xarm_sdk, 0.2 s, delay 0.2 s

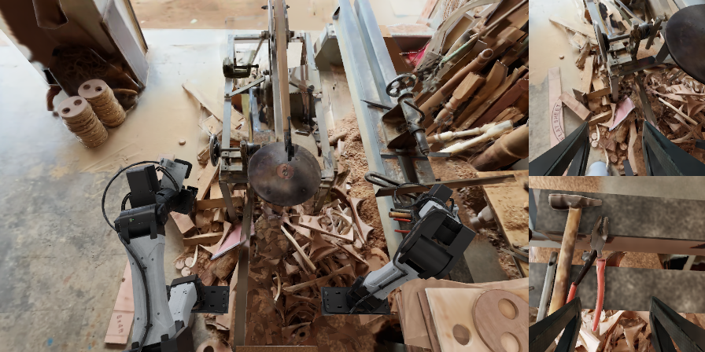R 236 -542 -30, 1 -49 -87, -100 -9 4, 62. L 259 258 228, 67 -19 -72, -26 -97 1, 49. Camera -89 41 923, 49 0 -87, 1 -100 1
right.set_servo_cartesian([236.5, -541.9, -29.6, 177.5, -29.3, -83.7])
right.set_gripper_position(538)
left.set_servo_cartesian([258.5, 258.5, 227.6, 179.3, -44.2, -14.5])
left.set_gripper_position(428)

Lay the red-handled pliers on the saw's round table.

right.set_servo_cartesian([257.4, -546.1, -46.6, 180.0, -33.8, -84.5])
right.set_gripper_position(491)
left.set_servo_cartesian([258.8, 258.2, 227.8, 179.2, -44.3, -14.4])
left.set_gripper_position(432)
